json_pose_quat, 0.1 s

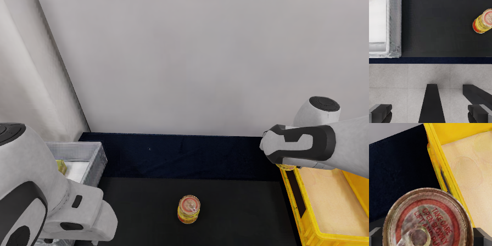R 663 -315 175, 19 -1 -98, -37 -93 -7, 73. L 331 251 308, 0 1 -100, 0 -100 -1, 78. Camera 149 10 762, 77 4 -64, 4 -100 -1
{"right": {"position": [0.663, -0.315, 0.175], "rotation": [0.015, -0.977, 0.189, -0.094], "gripper": 0.073}, "left": {"position": [0.331, 0.251, 0.308], "rotation": [0.007, -1.000, 0.001, -0.001], "gripper": 0.078}}

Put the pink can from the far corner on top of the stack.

{"right": {"position": [0.629, -0.272, 0.179], "rotation": [0.009, -0.986, 0.133, -0.104], "gripper": 0.069}}
